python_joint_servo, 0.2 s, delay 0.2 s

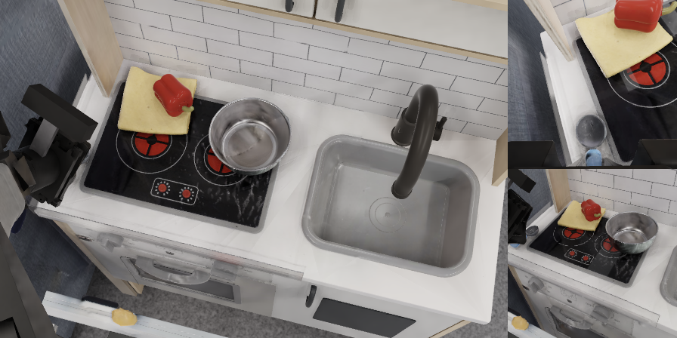R joints 38 100 51 -13 26 53, 315 189 80, 61 -9 -79, -33 -93 -15, 24. Camera 52 -166 937, 37 9 -93, 24 -97 0
arm.servo_j([0.660, 1.738, 0.897, -0.231, 0.461, 0.926])
arm.gripper.move(0.024)

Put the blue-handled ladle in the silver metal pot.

arm.servo_j([0.660, 1.739, 0.897, -0.222, 0.461, 0.928])
